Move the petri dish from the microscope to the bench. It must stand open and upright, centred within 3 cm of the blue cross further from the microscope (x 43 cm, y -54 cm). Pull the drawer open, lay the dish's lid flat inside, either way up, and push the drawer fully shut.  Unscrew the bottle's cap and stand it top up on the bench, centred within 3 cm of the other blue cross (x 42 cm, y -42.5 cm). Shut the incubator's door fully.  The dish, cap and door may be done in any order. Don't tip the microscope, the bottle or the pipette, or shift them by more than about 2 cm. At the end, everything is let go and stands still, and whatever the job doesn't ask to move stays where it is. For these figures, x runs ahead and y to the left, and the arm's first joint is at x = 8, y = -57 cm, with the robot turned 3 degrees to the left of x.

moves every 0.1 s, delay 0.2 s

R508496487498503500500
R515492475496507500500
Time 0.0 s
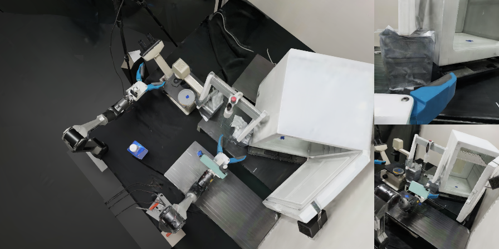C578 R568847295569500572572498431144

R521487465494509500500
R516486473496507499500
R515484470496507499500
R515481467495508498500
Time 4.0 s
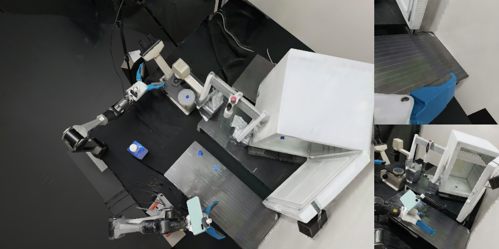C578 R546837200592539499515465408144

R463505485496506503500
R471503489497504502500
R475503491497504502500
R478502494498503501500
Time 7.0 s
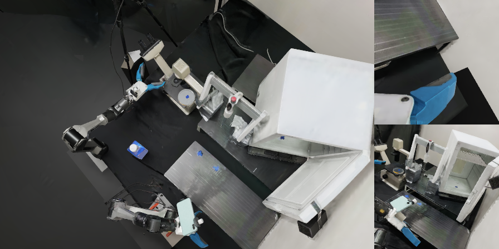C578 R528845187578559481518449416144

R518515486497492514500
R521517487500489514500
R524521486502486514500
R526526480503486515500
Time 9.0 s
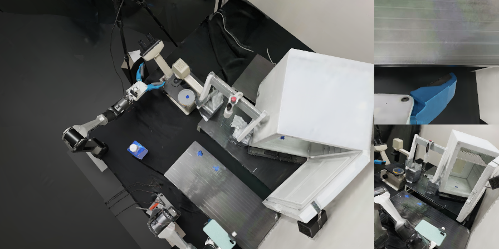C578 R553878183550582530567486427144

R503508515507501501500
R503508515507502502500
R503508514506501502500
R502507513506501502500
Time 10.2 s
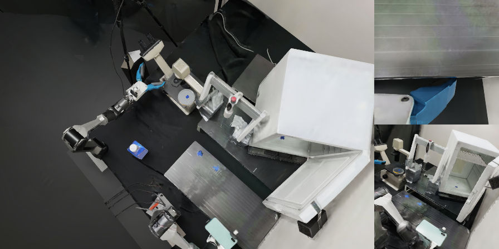C578 R555881187550580534567490426144

R500499505
R500499505
R494498510
R488497516
R483497520
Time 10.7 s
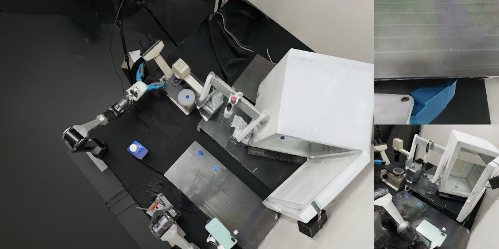C578 R555881188549580534566491426144

R481495521
R480495522
R478496524
R476497523503496502500
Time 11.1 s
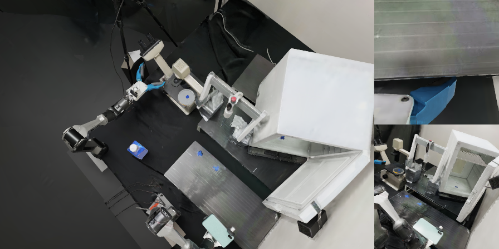C578 R551882191551580532564490424144

R474499521503494504500
R472500519503493506500
R470500517502492506500
R464501511497489508500
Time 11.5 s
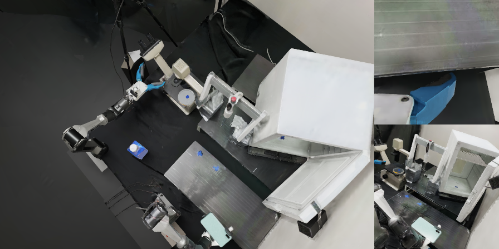C578 R551880189555579527560485422143

R459502505491486509500
R457501501488484511500
R455502499486484512500
R455503497486484512500
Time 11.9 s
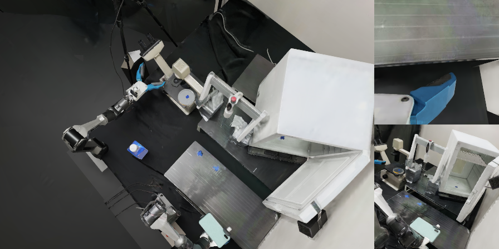C578 R548879185554582520561478424143

R454504496487485512500
R459506503492487512500
R460507504493487512500
R460508504493487512500
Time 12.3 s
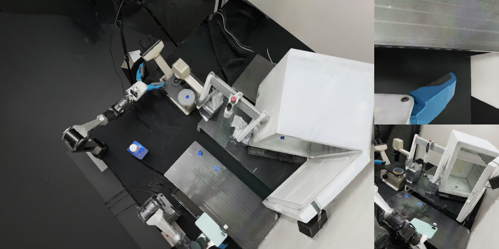C578 R543877178551586509567468433143

R459508503493487512500
R462509506496489512500
R463509507497490512500
R463509508497491512500
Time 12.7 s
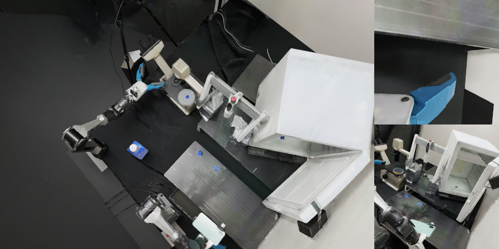C578 R541876175549587504570463439143

R463509507497491512500
R463509507497491512500
R463509508497491512500
R463509508497491512500
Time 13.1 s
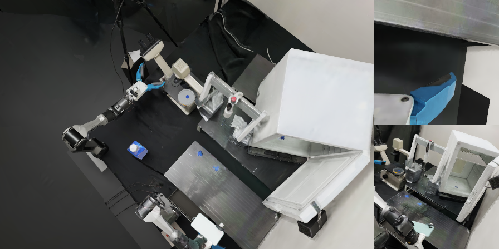C578 R539875172548588500572461443143

R465509509499492511500
R467510512501493511500
R467510514501493511500
R467510514501493511500
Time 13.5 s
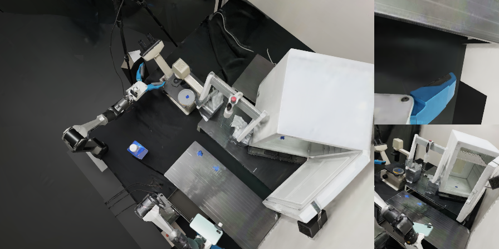C578 R538875170547588497574459447143

R467510514502493511500
R467511514502493511500
R467511514502493511500
R467511514502494511500
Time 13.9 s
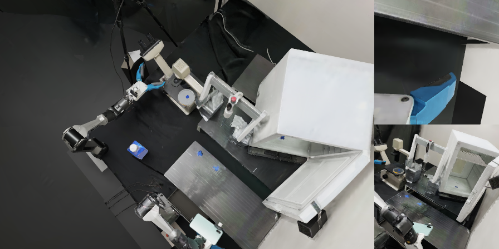C578 R538875170547588496574459447143

R467511514502494511500
R479507506506498509500
R491503498510502507500
R498500494512504506500
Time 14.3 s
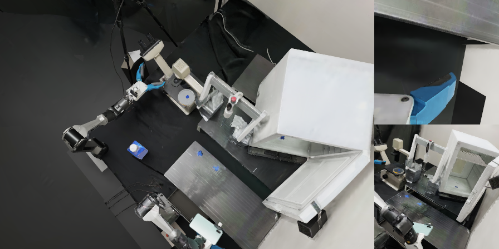C578 R538875170547588497574459447143

R507481486505507500500
R514463476497510495500
R513444474488513490500
R508433477483513488500
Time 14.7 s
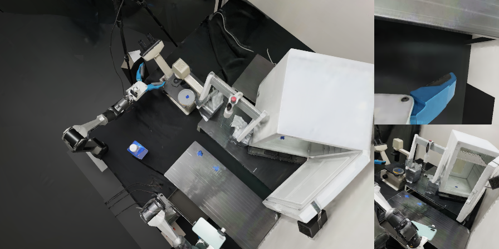C578 R539873171544590505572469438143

R506430490483512485500
R505430500485511482500
R508449512491507484500
R512465518495504486500
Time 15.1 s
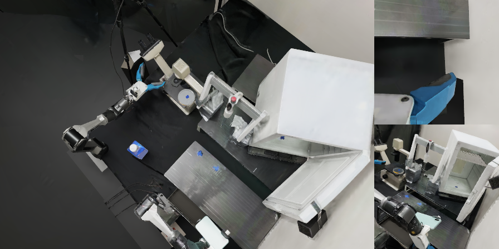C578 R543854170556582491557453433143

R515476521498501487500
R512483510497501490500
R510488512499500491496
R510489517500499491500
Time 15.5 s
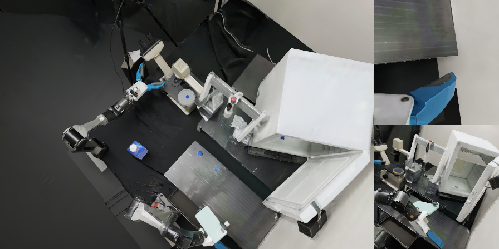C578 R547845181566574490549447430143

R511489524502497490500
R510489515500498491500
R509488515501498491500
R508488521503497490500
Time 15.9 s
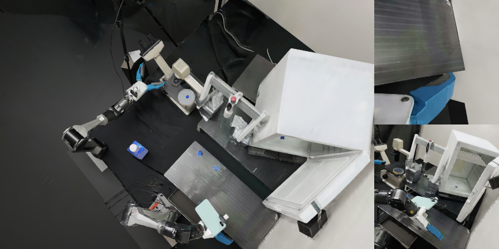C578 R550844192571570498548450428140

R508487527504496490500
R507488518502498491500
R505487519503498491500
R504486520504497491500
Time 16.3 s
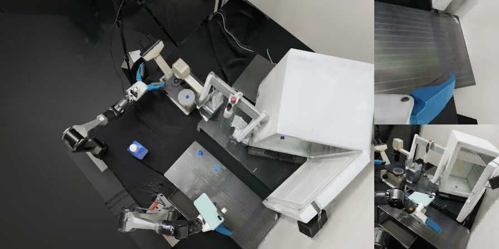C578 R551844204575566509549455425140

R503485526506496490500
R504486518504497491500
R502485520505496491494
R501485521506496491495
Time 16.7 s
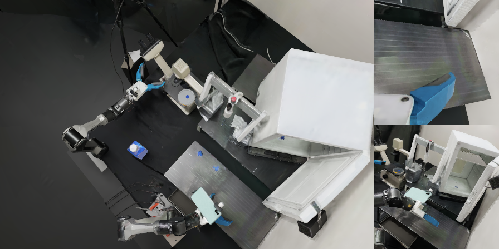C578 R550843214576563517550460424140

R499484529508494491500
R501485519505496492500
R501484518506496492500
R499483522507495492500
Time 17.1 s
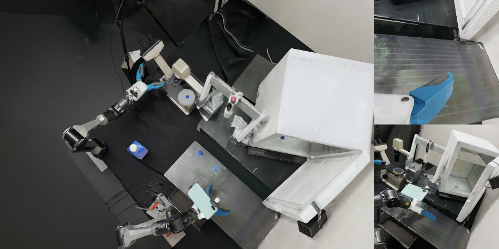C578 R547842227576557531555469423135

R497483528509494492500
R493482535511492493500
R493482535511492493500
R493481534511492493500
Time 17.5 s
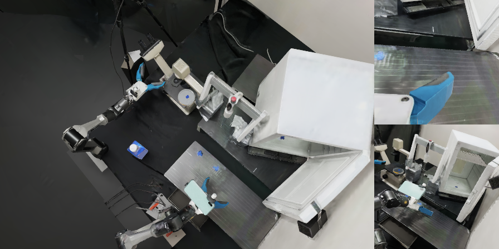C578 R544841237573553543561477424135

R499482520507496493500
R499482519506496493493
R497482523507494493493
R494482531509492493500
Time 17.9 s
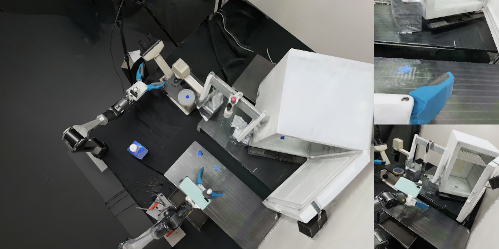C578 R538839249568546556568488428134

R498483523507494493500
R497484525507494494500
R495485530507493494500
R491486536508491495500
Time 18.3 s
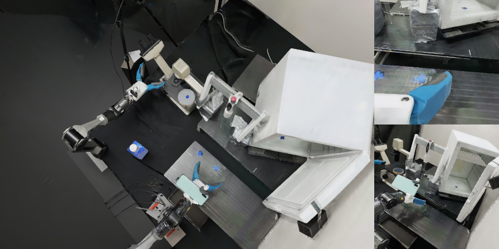C578 R534837258563540566574494433129

R496487527506493494500
R497487528505493493493
R495488532505492493493
R492488539506491493500
